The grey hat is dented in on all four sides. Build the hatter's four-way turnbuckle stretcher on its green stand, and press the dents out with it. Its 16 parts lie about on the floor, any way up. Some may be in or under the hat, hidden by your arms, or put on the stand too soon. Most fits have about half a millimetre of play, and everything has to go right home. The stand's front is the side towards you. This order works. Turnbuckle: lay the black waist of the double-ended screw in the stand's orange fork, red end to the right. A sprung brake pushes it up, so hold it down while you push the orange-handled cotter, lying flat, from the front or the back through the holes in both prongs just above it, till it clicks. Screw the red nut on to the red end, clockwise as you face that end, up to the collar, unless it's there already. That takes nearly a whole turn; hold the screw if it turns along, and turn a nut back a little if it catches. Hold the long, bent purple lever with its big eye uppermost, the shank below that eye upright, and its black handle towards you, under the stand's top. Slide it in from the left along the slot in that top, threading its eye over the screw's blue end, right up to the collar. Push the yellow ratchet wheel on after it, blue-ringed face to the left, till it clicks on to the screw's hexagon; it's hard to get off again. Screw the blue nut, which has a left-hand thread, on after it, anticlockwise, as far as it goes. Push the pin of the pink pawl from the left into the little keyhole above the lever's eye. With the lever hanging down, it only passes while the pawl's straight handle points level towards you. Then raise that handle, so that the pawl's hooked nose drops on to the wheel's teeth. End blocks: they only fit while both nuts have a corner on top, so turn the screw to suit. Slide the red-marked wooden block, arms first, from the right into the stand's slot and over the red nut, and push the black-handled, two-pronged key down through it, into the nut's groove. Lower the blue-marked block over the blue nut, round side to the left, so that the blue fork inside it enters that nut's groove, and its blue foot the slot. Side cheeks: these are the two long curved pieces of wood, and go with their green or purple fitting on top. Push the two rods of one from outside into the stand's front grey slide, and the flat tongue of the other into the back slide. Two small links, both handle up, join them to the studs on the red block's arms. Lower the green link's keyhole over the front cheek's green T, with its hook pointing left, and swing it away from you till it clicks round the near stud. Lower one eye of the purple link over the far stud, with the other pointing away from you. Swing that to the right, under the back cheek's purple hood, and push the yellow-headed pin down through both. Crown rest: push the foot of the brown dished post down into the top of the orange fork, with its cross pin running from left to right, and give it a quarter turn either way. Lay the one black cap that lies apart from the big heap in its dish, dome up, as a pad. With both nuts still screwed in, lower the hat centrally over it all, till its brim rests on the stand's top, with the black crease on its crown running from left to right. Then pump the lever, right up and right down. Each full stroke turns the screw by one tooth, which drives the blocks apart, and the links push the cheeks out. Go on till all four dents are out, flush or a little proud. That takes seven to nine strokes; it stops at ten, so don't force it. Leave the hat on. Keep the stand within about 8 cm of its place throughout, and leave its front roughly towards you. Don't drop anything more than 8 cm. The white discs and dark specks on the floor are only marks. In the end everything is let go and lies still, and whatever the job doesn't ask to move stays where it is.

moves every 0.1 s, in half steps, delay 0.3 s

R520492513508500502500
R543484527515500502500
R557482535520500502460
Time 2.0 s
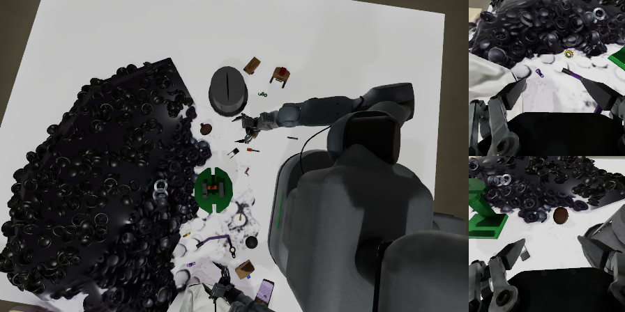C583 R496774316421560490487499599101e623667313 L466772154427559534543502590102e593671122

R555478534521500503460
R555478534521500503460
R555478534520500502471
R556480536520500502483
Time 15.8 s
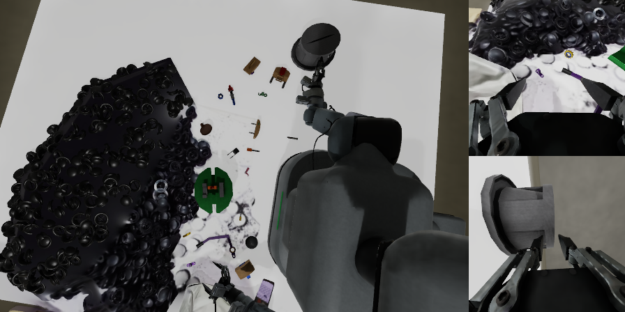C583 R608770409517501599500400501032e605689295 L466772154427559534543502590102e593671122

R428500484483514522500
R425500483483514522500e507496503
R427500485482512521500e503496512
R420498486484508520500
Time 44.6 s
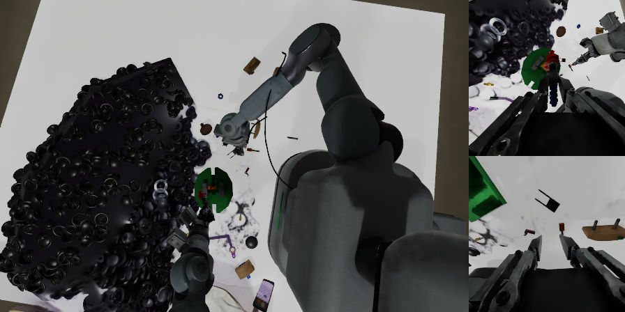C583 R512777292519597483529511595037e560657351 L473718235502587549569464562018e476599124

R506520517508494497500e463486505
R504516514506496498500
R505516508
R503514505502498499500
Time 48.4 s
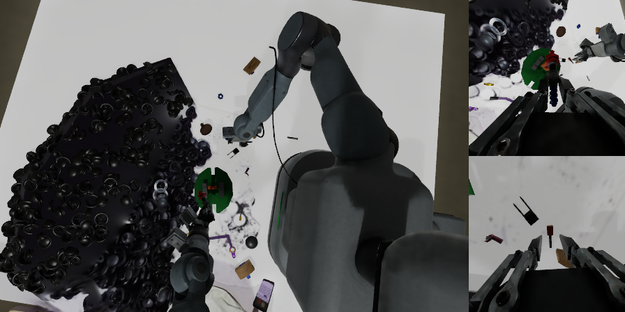C583 R510787307500600501494499600037e550646355 L473718235502587549569464562018e476599124

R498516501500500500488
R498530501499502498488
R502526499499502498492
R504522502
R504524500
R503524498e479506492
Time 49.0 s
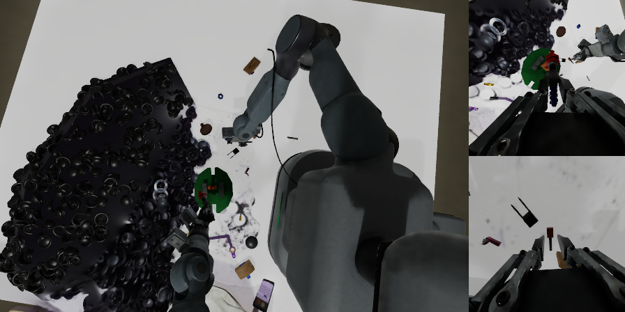C583 R509790307500600501494499600027e549648354 L473718235502587549569464562018e476599124

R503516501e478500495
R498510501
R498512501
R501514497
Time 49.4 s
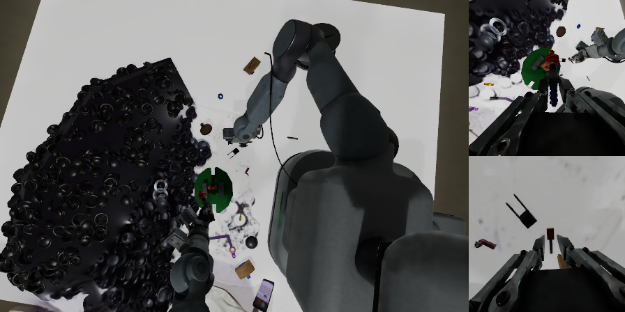C583 R510794307500600501495499600026e547650353 L473718235502587549569464562018e476599124

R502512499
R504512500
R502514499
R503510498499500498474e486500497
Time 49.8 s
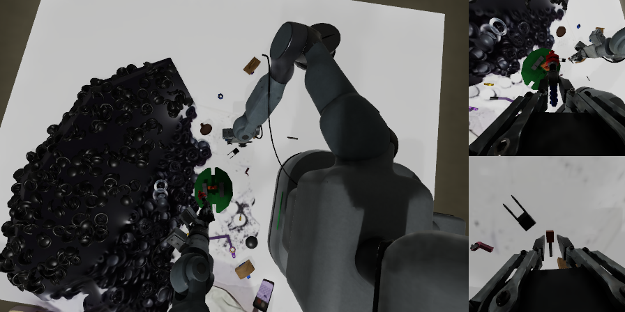C583 R509796308500600501495499600026e545650352 L473718235502587549569464562018e476599124

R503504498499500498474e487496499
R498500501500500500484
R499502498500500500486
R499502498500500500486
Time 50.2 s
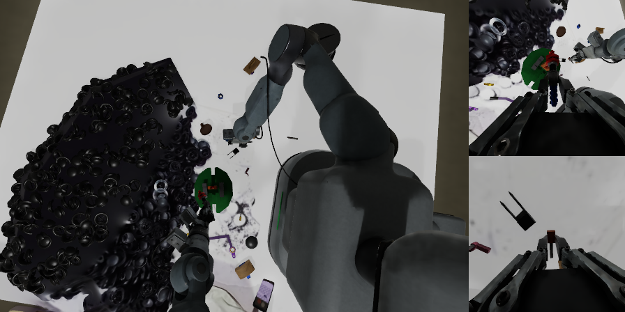C583 R510798307500600501494499600015e544651351 L473718235502587549569464562018e476599124

R500500500500500500486
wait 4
R497470499 L500506504502506503490
R496440498 L502512506504510510490
R494454494 L504512502502506506490
R479458478 L510512501501506502490
R470450474498502501490 L508512505503508505490
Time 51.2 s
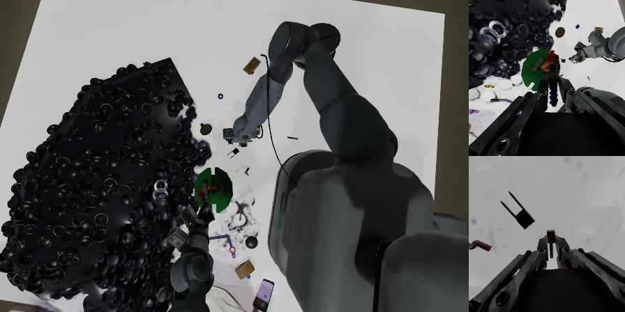C583 R510794308501600501495499600015e544649352 L472718235501587550572465560018e476599124

R453442471 L505514504503508505490
R455444470498502504490 L507514503503508505490
R455444467 L504514502503508508490
R456444468497502502490e478478502 L506514501502508506490
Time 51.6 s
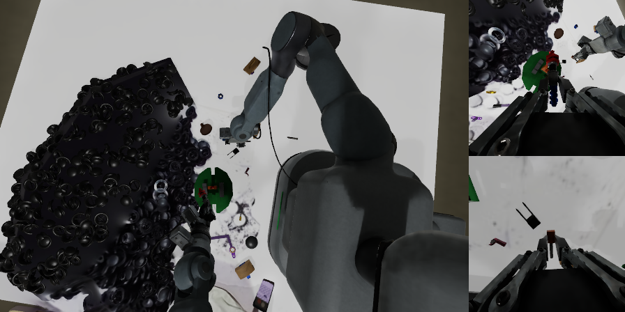C583 R506785305500600501496499600015e545644355 L473720236500585552576467555018e475600125

R454444468e474476500 L508514505503508505490
R455446470 L505514504503508505490
R460448466499500503490 L504514502503508505490
R456450464 L503516505503510508490
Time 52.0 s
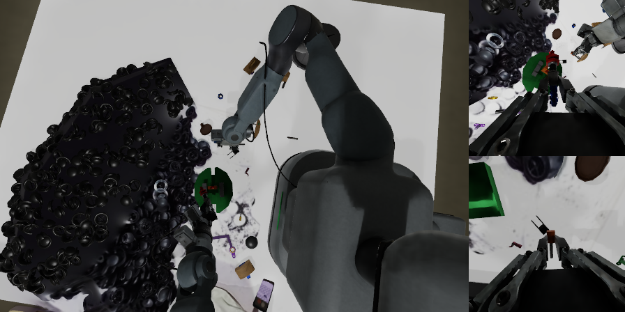C583 R498774300499600500498500600015e542641355 L473722237498584554581470550018e474602125

R452452462497500502490 L505518504503510508490
R462464470e468482494 L506514501503506505490e499516498
R460472471e460484490 L504514502503508505490e501518497
R458476463498500501490 L503516505505510508490
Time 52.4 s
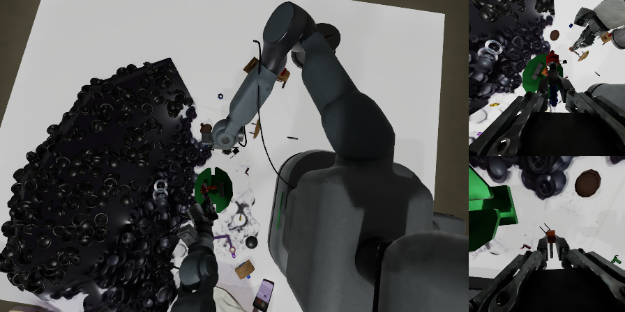C583 R490764294499600499499501600015e538639354 L473725239497582557586473543018e474604126

R449472457 L501516509505510511490
R447472460 L506520506504512510490
R447470458 L506520506504512510490
R450470458499502503490e446486475 L504522502504510510490
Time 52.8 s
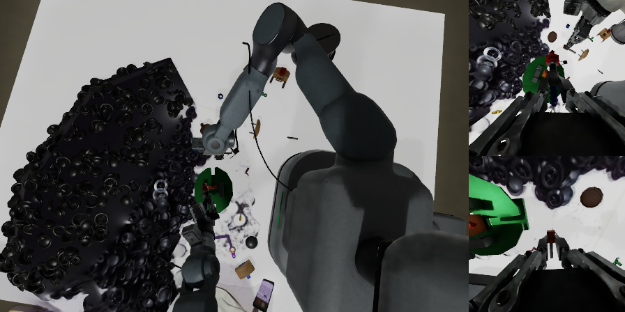C583 R482758287498600498499502600015e530637352 L473727240496580559590477537018e473607126

R452468457e445480473 L505520504505512508490
R454466461 L505520504505512508490
R457466458 L503520505504512510490
R456464457 L506522506504512510490
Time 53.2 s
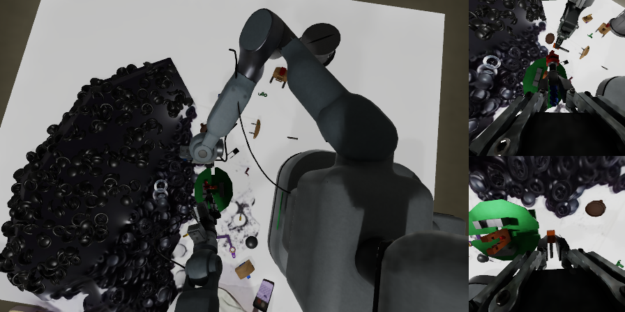C583 R473752278497600497500503600015e521636347 L474731242496578563595483528018e472610128

R457462454500498500490 L504520507505512511490
R457462454e451482464 L505522504504512510490
R458478449500498500490e449488457 L505520504504510510490
R458494449503498501490 L502520503504510510490e499522503
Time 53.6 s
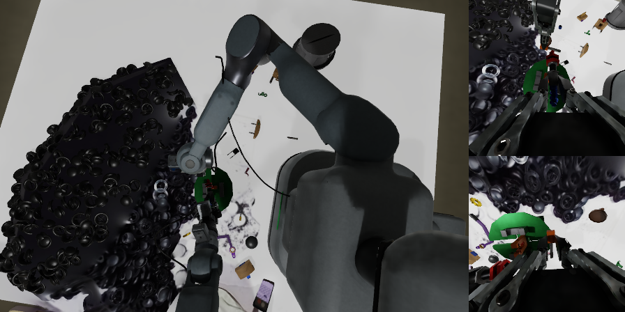C583 R465745269498600498500502600015e512634341 L475734243496575566598490518018e471612130

R467514448503496498490 L505524504505512508490e499526503
R468520449 L502524506505510508490
R481516470 L501518502502506506490
R488520477502500499490 L503516501
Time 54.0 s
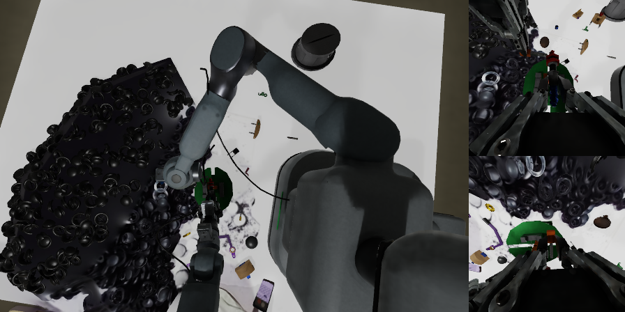C583 R457741258498600498497502600015e502633333 L475738245496572569599497509018e470616132

R488524474502498499490 L501516502
R492524472 L502516499501502502490
R494520483 L502512499
R496520490 L502510499
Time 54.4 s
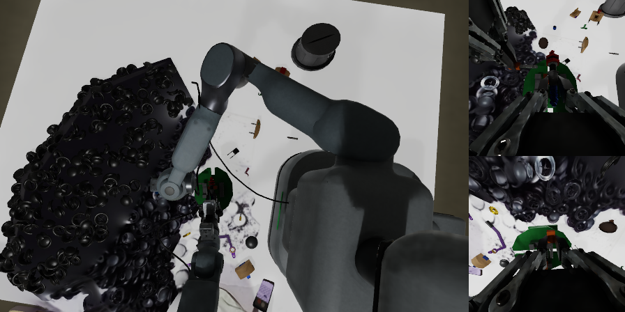C583 R453745251499600500496500600015e497636325 L475741245496571570600500506018e469619133

R498520494 L500508500
R501518497501500497490 L500508500
R501516494 L502506499
R501514494 L503506501
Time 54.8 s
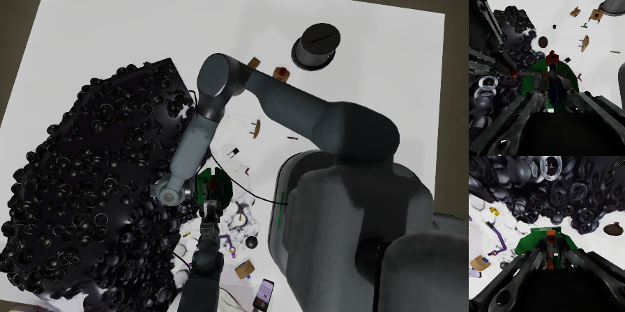C583 R452748248499600500495500600015e495638321 L475743245496571571600500505018e469620134

R502516496 L503506501
R501514497 L503506501
R501510497e494494494 L502504499
R501504497e494490494
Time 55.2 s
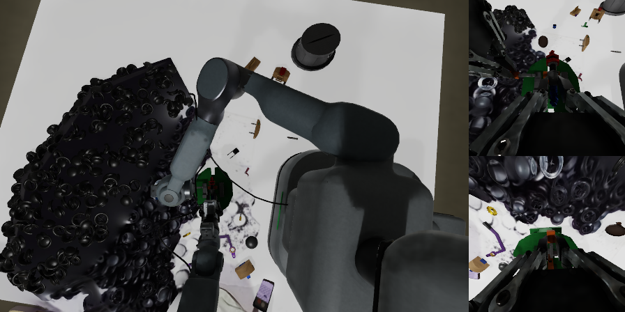C583 R452752248500600500495500600015e494640320 L475744245496571571600500505018e469621134

hold
R498500497
R500500496
R500500496
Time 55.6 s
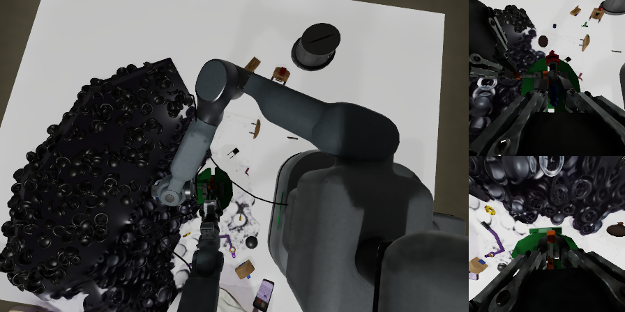C583 R452753248500600500495500600015e493639319 L475745245496571571600501505018e469621134

R500500496
R500500496
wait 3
L498506501
L496510500
L494510499
L497504499
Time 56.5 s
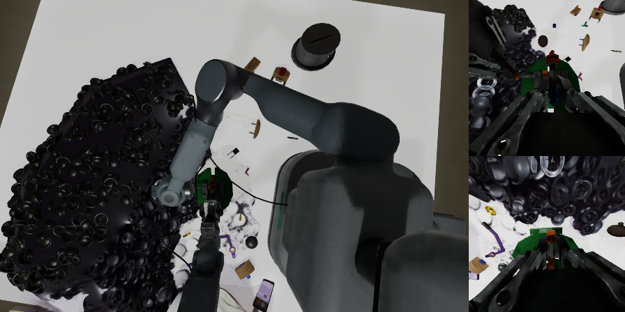C583 R452753248500600500495500600015e493639319 L475745245496571571600501505018e469621134

hold
hold
hold
L501502502
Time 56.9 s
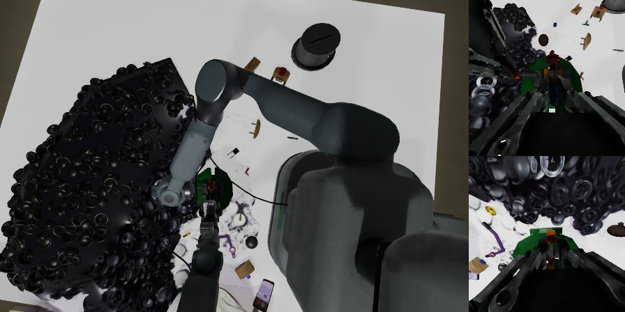C583 R452753248500600500495500600015e493639319 L475746245496571571600501505018e469622135

L501506502
L500510500
L500510500
L500510500
L497510499
L498510501
L500510500
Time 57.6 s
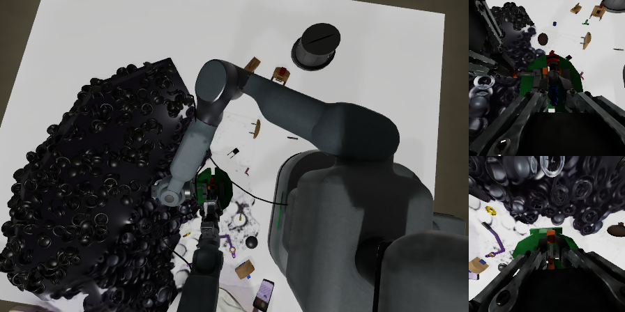C583 R452753248500600500495500600015e493639319 L475748245496571571600500505018e468624135

L500506500
hold
hold
hold
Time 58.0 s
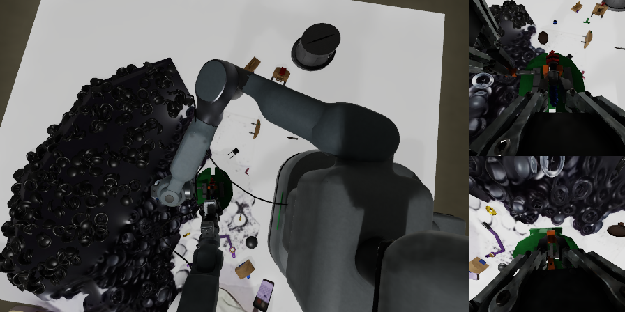C583 R452753248500600500495500600015e493639319 L475750245496571571600501505018e468625136

L500510500
L500522500
L500526500
L500522500
L500516500
L500510500
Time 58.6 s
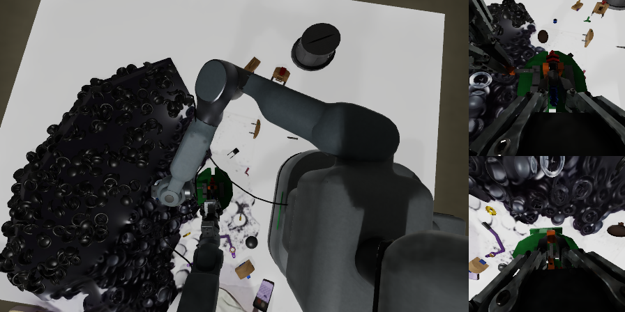C583 R452753248500600500495500600015e493639319 L475753245496571571600501505018e468627137

L500510500
L500512500
L500514500
L500512500
